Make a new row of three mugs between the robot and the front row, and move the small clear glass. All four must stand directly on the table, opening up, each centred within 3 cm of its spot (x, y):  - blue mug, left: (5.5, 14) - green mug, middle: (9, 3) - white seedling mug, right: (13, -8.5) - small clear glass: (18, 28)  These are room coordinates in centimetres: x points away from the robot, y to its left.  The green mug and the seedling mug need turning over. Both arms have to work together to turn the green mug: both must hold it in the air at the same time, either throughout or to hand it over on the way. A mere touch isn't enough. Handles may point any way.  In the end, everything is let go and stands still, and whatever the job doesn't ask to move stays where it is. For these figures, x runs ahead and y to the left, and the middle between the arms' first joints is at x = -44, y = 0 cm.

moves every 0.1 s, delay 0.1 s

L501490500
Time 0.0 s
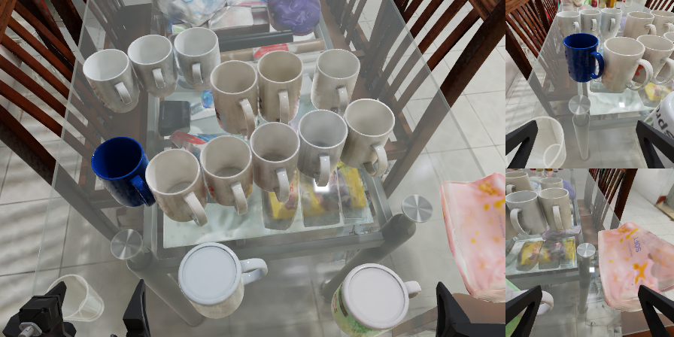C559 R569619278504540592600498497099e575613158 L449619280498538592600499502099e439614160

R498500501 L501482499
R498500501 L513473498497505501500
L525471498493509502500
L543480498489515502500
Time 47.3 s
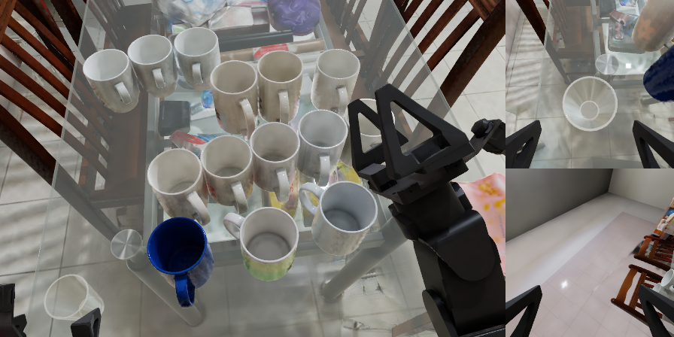C559 R527571313451451572501582557100e578602209 L435626272495571570600499508092e443614163

L500518520
L500516516
L499511512e492499511
L498506509e492499509
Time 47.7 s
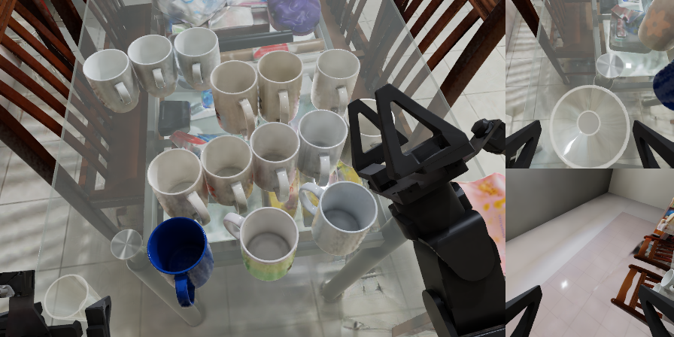C559 R527571313451451572501582557100e578602209 L435632277496571570600498508092e443615166

L499502508
L497499507
L498499507
L498499507
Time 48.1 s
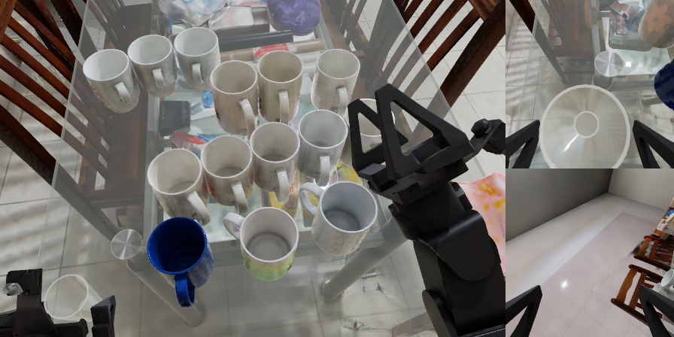C559 R527571313451451572501582557100e578602209 L436633277496572570600498507092e442614167

L498499507
L499499505
L499500502500500501460
L500500501500500501460
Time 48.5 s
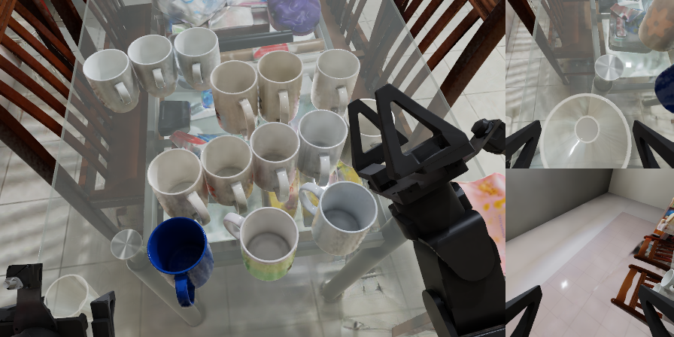C559 R527571313451451572501582557100e578602209 L435633279496571570600499507085e442614168

L500500501500500501460
L499500501500500500460
L499500501500500500460
L499500500500499500460
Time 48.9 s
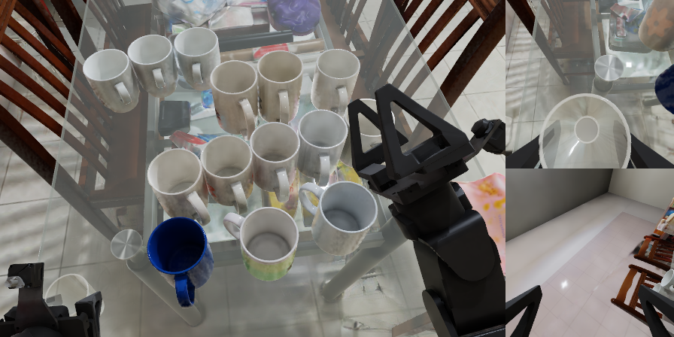C559 R527571313451451572501582557100e578602209 L435633279496572570600499507053e442614168

L500500500500500500460
L500496500
L500492500
L500480500
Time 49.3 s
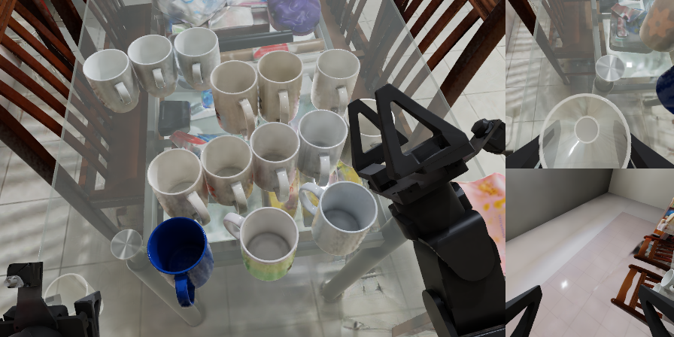C559 R527571313451451572501582557100e578602209 L435633279495572569600499507053e442614169

L499469500
L499466503504499500490
L499469506505500500490
L501482503503500500490
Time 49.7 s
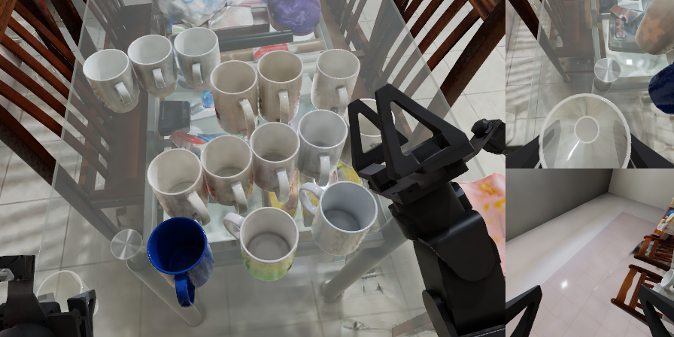C559 R527571313451451572501582557100e578602209 L435627278496574568600500507053e442614170

L500488502
L500491501
L500491501
L500491501
L500491501
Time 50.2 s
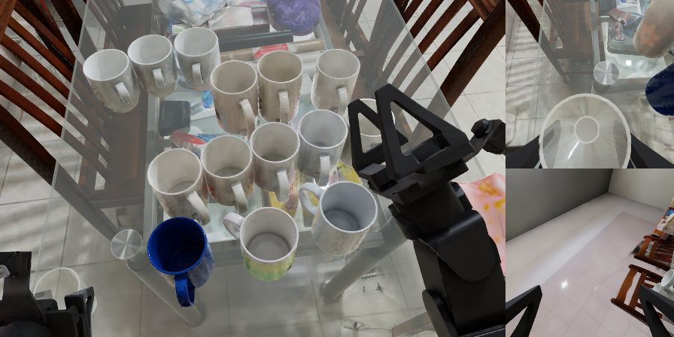C559 R527571313451451572501582557100e578602209 L436626279496573568600499507053e442614171

L500493501
L500496501
L500498501
L500498500
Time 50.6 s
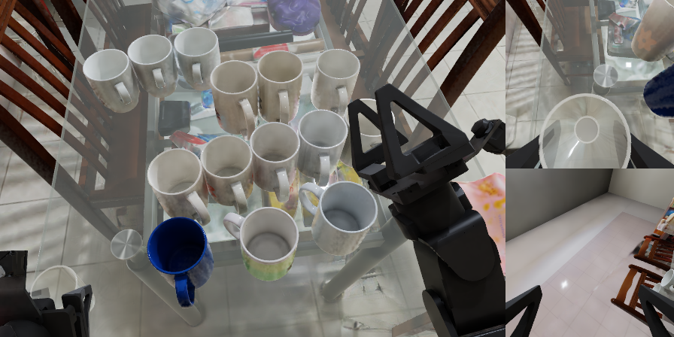C559 R527571313451451572501582557100e578602209 L436624279495572569600500507053e442614171

hold
hold
hold
hold
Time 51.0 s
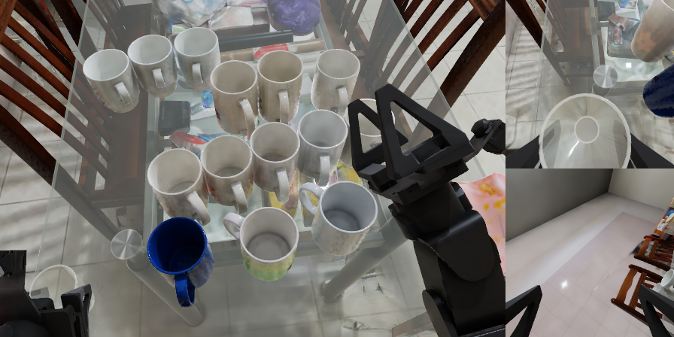C559 R527571313451451572501582557100e578602209 L436623279495572569600500507053e441614171

L501501505500501500490
L501501510
L501504530499505500490
L501509547498508500490
L500512561498510501490
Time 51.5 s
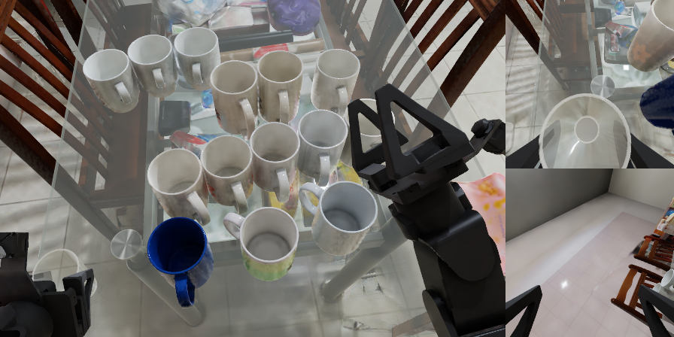C559 R527571313451451572501582557100e578602209 L436622287498570571600499503053e440613178

L503515564498511500490
L502525563496511500490
L501532560495510500490
L500537542494506500490
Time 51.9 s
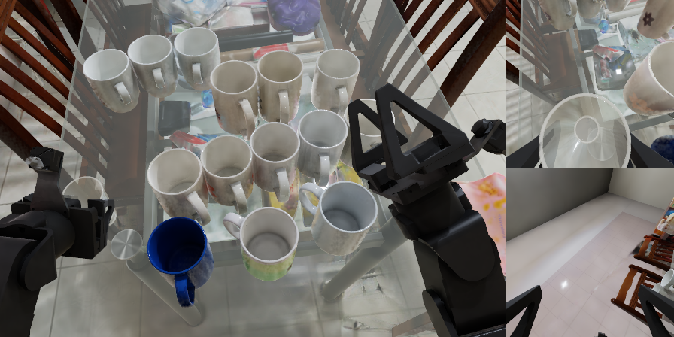C559 R527571313451451572501582557100e578602209 L438622314510568573599500487053e433606201

L499540525493504500490
L499535507494502501490
L496526498494500501490
L497513496
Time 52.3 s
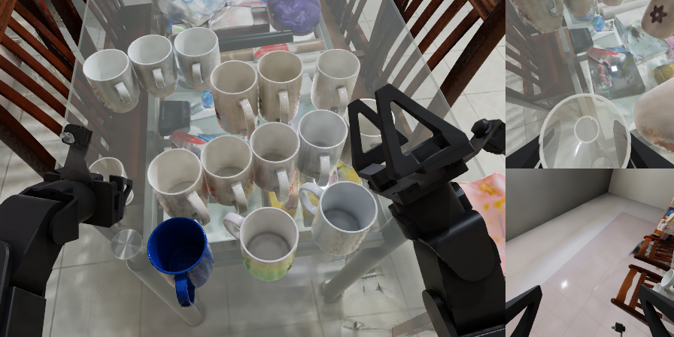C559 R527571313451451572501582557100e578602209 L440631324514570570598499481053e431599213

L497508498
L497507498
L497507498
L498505498
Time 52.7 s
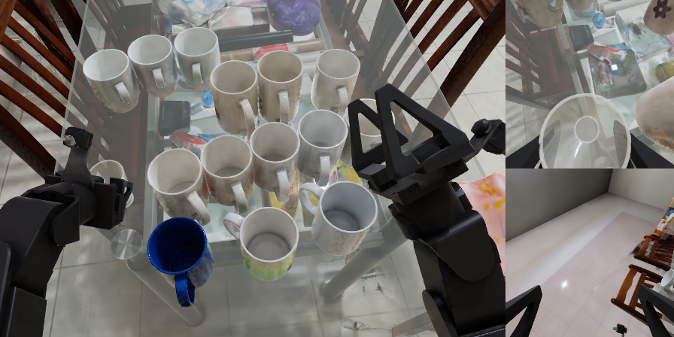C559 R527571313451451572501582557100e578602209 L439633324514571569598499481053e430599213

L499503499
hold
hold
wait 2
L500501500500500500540
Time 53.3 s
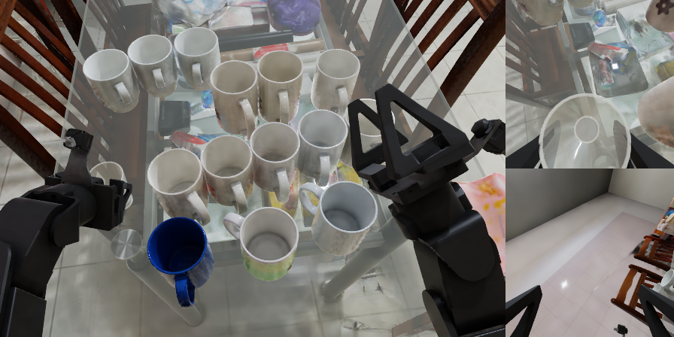C559 R527571313451451572501582557100e578602209 L439633324514572569598499481053e430599213

L500501499500500500540
L500501499500500500535
L500502499500500500515
hold
